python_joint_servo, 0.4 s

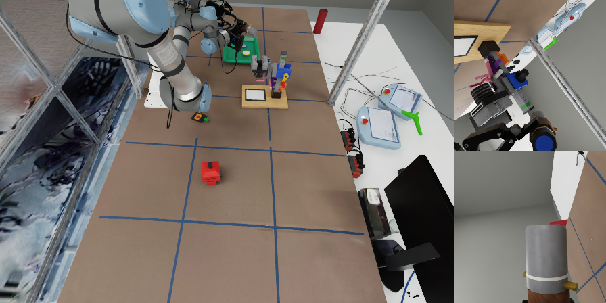R joints 16 -30 95 -213 292 -69, 425 202 332, 55 83 -10, -16 -1 -99, 37. L joints -3 -84 -118 -190 -37 203, 358 250 341, 82 -55 -14, 52 63 58, 48. Camera 410 -1103 1005, -3 57 -82, 100 6 1
right.servo_j([0.279, -0.524, 1.664, -3.711, 5.096, -1.197])
right.gripper.move(0.037)
left.servo_j([-0.044, -1.467, -2.067, -3.314, -0.638, 3.546])
left.gripper.move(0.048)

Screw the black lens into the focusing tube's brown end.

right.gripper.move(0.000)
left.servo_j([-0.025, -1.451, -2.078, -3.334, -0.620, 3.562])
